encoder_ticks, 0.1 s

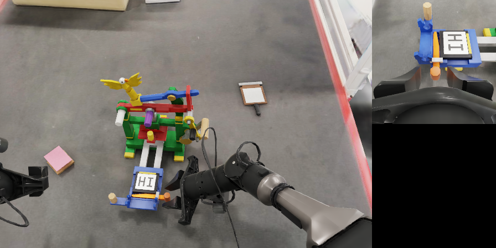R joints 30 109 -63 63 42 79, 290 19 81, 5 74 -67, 100 -8 -1, 39. L joints 2 60 -52 -1 48 1, 279 308 236, 67 2 -75, -3 100 0, 84. Camera 22 -23 795, 56 0 -83, 1 -100 0
2390,3286,1334,2766,2531,2942,39,2071,2729,1456,2038,2591,2056,84

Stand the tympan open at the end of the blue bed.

2344,3224,1357,2697,2568,2953,40,2071,2729,1456,2038,2591,2056,84
